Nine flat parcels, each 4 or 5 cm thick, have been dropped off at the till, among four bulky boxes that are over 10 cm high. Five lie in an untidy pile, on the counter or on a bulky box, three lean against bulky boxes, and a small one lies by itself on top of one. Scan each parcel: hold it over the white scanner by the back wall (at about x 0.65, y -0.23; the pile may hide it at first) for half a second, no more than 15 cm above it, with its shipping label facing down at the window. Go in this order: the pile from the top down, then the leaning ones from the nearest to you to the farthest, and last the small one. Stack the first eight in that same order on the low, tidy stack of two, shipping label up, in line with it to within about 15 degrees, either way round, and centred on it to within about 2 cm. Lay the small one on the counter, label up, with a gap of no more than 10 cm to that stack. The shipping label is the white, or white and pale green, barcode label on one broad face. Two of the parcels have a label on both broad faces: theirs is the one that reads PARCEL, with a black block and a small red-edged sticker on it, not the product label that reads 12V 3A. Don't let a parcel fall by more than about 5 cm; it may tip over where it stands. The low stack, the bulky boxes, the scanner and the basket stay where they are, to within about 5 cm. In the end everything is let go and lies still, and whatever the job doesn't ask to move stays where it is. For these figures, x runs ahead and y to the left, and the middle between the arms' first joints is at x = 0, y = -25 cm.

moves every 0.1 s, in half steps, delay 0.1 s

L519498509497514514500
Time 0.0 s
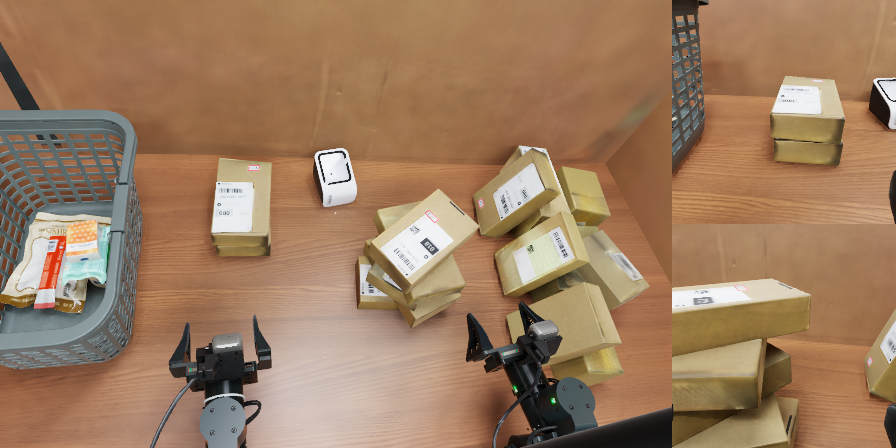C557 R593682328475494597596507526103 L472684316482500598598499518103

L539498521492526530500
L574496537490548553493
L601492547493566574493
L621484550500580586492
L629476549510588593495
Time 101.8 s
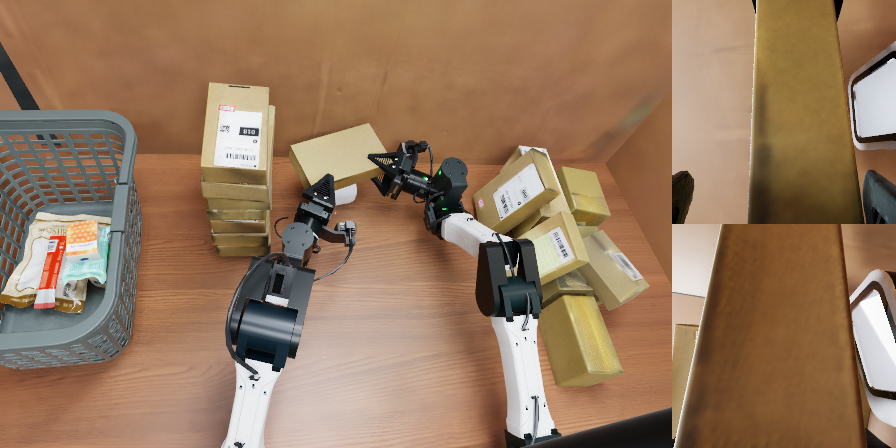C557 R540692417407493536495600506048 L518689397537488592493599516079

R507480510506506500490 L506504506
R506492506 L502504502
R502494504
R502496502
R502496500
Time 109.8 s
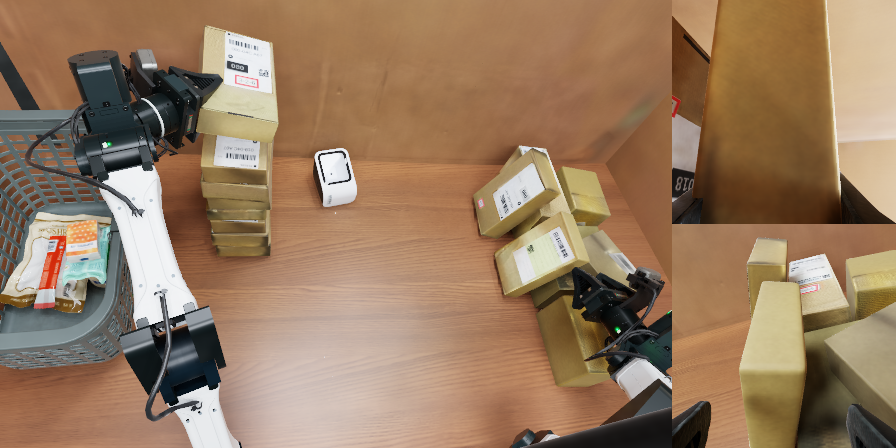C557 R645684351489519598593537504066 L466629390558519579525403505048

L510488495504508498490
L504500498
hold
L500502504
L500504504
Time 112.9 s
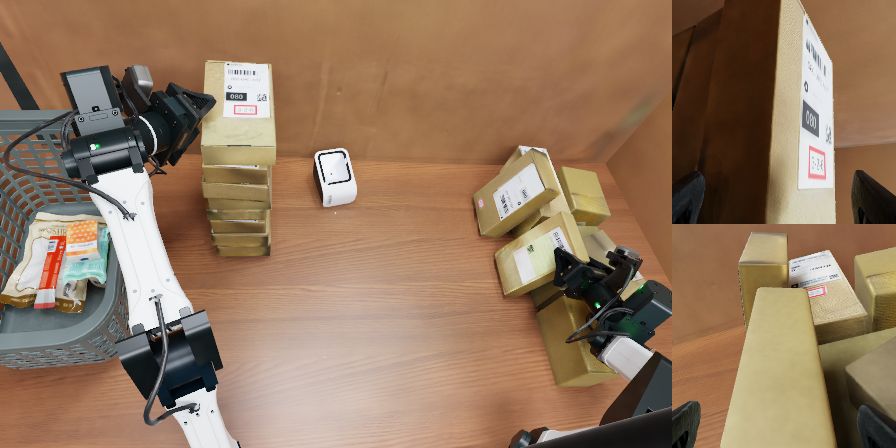C557 R642687363490520597593538502076 L460638385550534580547412509069

L494512500
L494516500
L494518502
L492520501
L492518501
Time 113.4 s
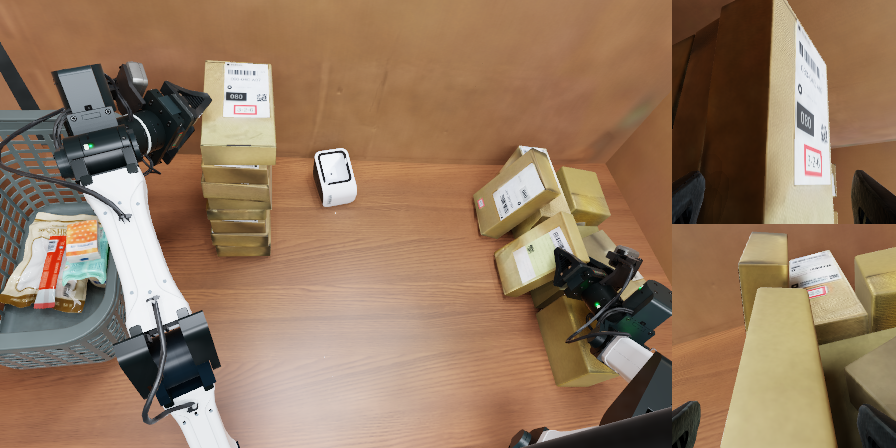C557 R642687363490520597593538502076 L459637385550534580548413507069

L494512502
L496504500
hold
hold
hold
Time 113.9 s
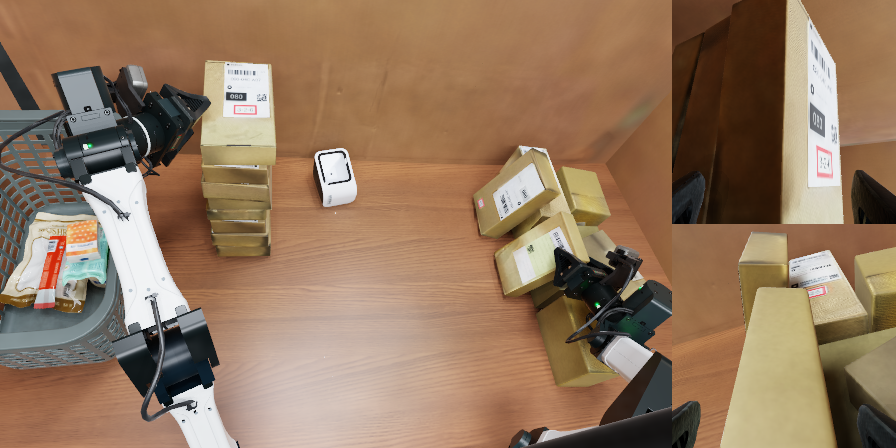C557 R642687363490520597593538502076 L458639385550535579548413508069

hold
R500500500500500500481
R500502502500500500481
R500502504500500500471
R500502504498500500480
R500500504500500500471
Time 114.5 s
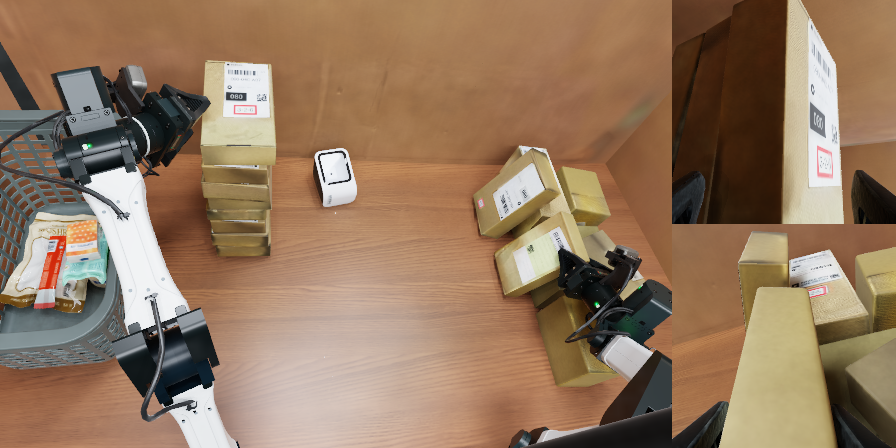C557 R642688363490520597593538502044 L458639385550535579548413508069

R500500504500500500480
R498502502498500500463 L496494500511504515500
R498500500498500500463 L494486498522506531500
R490478499500500500463 L492474495538512557500
R484458499 L491460491551514577500
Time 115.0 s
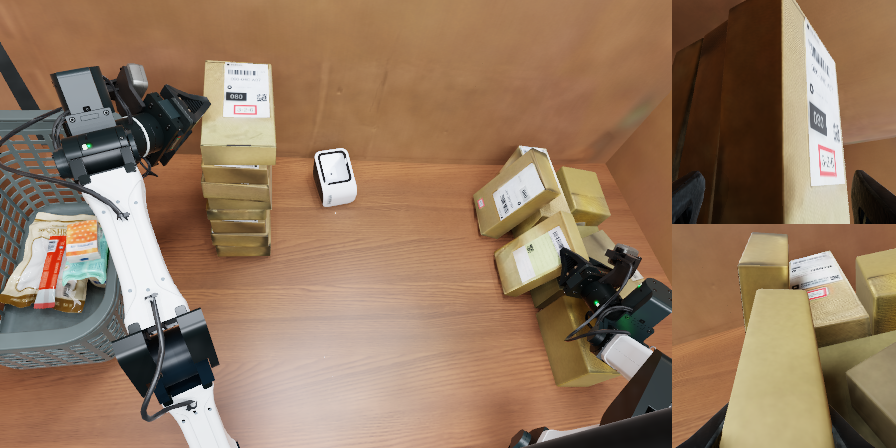C557 R642687364490520597593538502038 L457639385550534580555416502069

R474444492499496508490 L493448486558516594500
R471430488503494512490 L499436480563518604500
R442414474511472523490 L510426477565518612500
R408400462516452531490 L518426475563518614500
R369404483527426514490 L532430476556514618500
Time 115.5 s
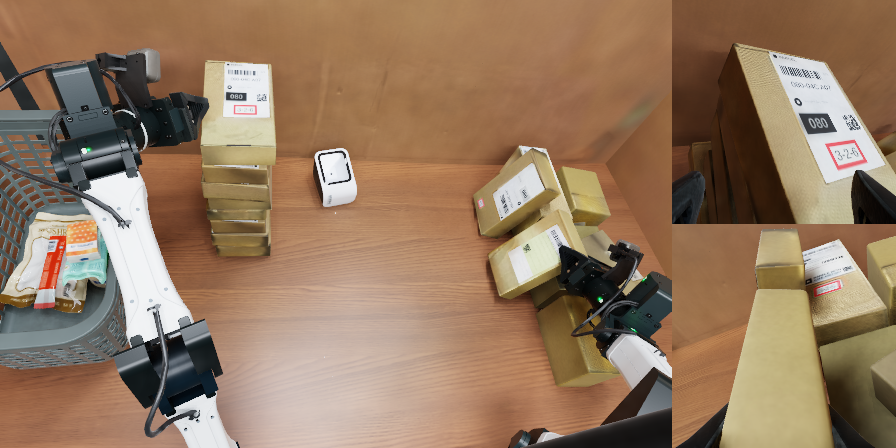C557 R637682362484524596588547503038 L454631386541531586588462472069

R345408510537410492490 L546434477552512620500
R335422539546408469490 L578440475548506619500
R338440552553410455490 L600444472544500617500
R358456551566422444490 L624462468535492603500
R377462546578430439490 L628478468530486590500
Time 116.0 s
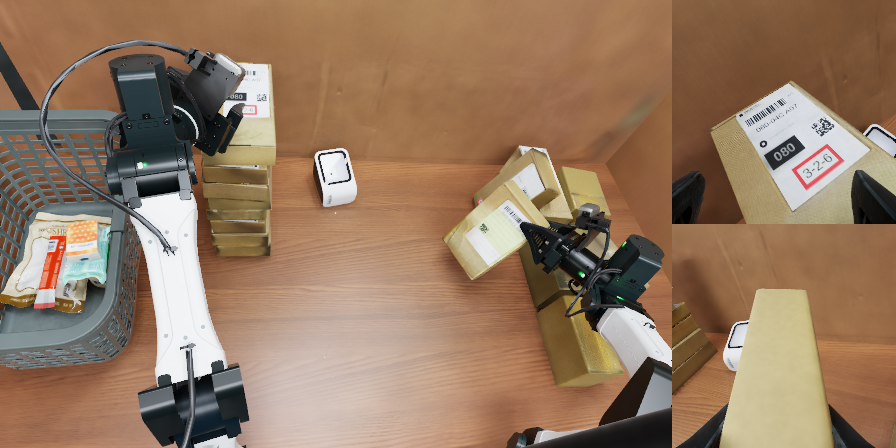C557 R609670370439510579577533555038 L471620383530527592584537461069

R395468537590440438490 L618512470528484586500
R408472530600446438490 L608534473528482588500
R416480523606452443490 L582562475528486600500
R423486519608456445490 L562572476527492610500
R423496515610460449490 L537598478527494602500
